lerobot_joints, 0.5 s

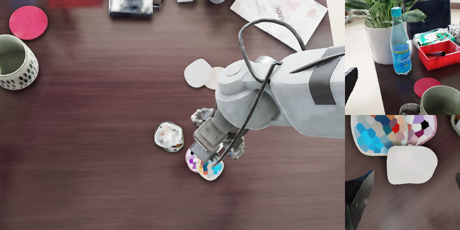R joints -112 -60 53 124 31 -12 -36, 306 -175 43, 0 0 -100, 70 71 0, 79. L joints 97 -63 -72 -133 -39 31 25, 427 343 247, 94 -23 -24, -25 -97 -2, 100. Camera 156 -20 872, 24 -8 -97, -2 -100 8
{"right_j1.pos": -111.8, "right_j2.pos": -60.2, "right_j3.pos": 52.8, "right_j4.pos": 124.1, "right_j5.pos": 31.2, "right_j6.pos": -12.4, "right_j7.pos": -35.7, "right_grip.pos": 79, "left_j1.pos": 97.2, "left_j2.pos": -62.6, "left_j3.pos": -71.9, "left_j4.pos": -133.2, "left_j5.pos": -39.2, "left_j6.pos": 31.1, "left_j7.pos": 25.3, "left_grip.pos": 100}

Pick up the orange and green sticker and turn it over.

{"right_j1.pos": -113.6, "right_j2.pos": -60.5, "right_j3.pos": 52.3, "right_j4.pos": 123.7, "right_j5.pos": 30.5, "right_j6.pos": -12.8, "right_j7.pos": -34.3, "right_grip.pos": 73, "left_j1.pos": 97.2, "left_j2.pos": -62.6, "left_j3.pos": -71.9, "left_j4.pos": -133.2, "left_j5.pos": -39.2, "left_j6.pos": 31.1, "left_j7.pos": 25.3, "left_grip.pos": 100}
